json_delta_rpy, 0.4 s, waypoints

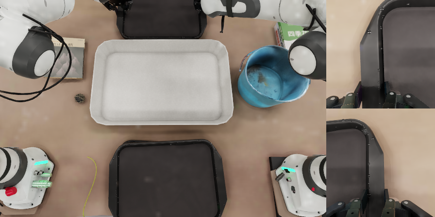R 739 -174 36, 24 11 -97, 3 -99 -10, 32. L 732 224 29, 14 0 -99, 2 -100 0, 38. Camera 1 3 860, 28 1 -96, 2 -100 0

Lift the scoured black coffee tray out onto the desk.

{"right": {"position": {"x": -0.1, "y": 2.2, "z": -4.8}, "rotation": {"roll": 0.1, "pitch": 0.0, "yaw": -0.3}, "grip": 0.00}, "left": {"position": {"x": -6.5, "y": 0.8, "z": -3.2}, "rotation": {"roll": 0.3, "pitch": 0.3, "yaw": 0.0}, "grip": 0.00}}
